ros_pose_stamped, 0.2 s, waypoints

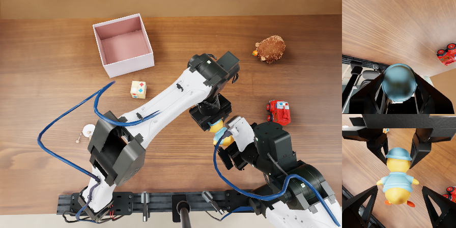R 182 -149 149, 52 36 -78, 61 -79 4, 92. L 228 -111 149, -31 -31 -90, 55 -83 10, 48. Camera 62 29 780, 30 -1 -95, -2 -100 0
right_pose: {position: {x: 0.1822, y: -0.1488, z: 0.1490}, orientation: {x: -0.889, y: -0.312, z: -0.322, w: 0.091}}
right_gripper: {position: 0.0924}
left_pose: {position: {x: 0.2279, y: -0.1106, z: 0.1494}, orientation: {x: 0.935, y: 0.272, z: -0.199, w: 0.110}}
left_gripper: {position: 0.0484}

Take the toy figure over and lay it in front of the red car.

right_pose: {position: {x: 0.1812, y: -0.1477, z: 0.1477}, orientation: {x: -0.888, y: -0.315, z: -0.322, w: 0.096}}
left_pose: {position: {x: 0.2279, y: -0.1107, z: 0.1494}, orientation: {x: 0.935, y: 0.272, z: -0.200, w: 0.111}}
left_gripper: {position: 0.0315}
